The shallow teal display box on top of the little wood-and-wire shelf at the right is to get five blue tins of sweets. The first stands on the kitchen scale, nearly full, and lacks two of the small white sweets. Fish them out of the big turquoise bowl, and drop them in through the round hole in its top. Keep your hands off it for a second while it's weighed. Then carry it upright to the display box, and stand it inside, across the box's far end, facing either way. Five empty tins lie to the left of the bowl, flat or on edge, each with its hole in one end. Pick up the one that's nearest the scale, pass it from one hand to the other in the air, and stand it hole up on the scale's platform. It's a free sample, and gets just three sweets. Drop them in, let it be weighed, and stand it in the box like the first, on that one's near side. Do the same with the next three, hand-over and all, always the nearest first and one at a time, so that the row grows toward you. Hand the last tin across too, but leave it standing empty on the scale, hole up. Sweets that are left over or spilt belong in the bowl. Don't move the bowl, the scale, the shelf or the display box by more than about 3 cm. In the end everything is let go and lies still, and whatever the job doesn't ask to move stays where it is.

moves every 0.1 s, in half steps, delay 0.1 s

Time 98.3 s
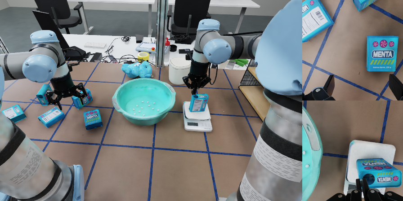C543 R555634409500600500599500510007 L413638385500600499592500539088

R517516498
R508512500
R504506501
hold
hold
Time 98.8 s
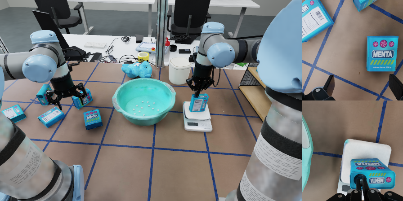C543 R557636408500600500599500511007 L413638385500600499592500539088

hold
hold
R498500499500500500514
R498500499500500500514
R504500501500500500540
R510498501500500500540
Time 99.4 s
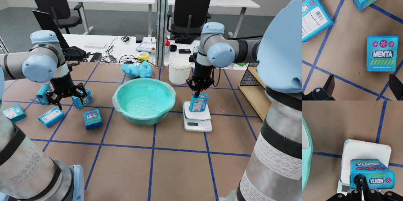C543 R557636409500600500599500511013 L413638385500600499592500539088

R522496502500500500540
R534494503500500500540
R534494505500500500540
R528492503500500500540
R520494501500500500530
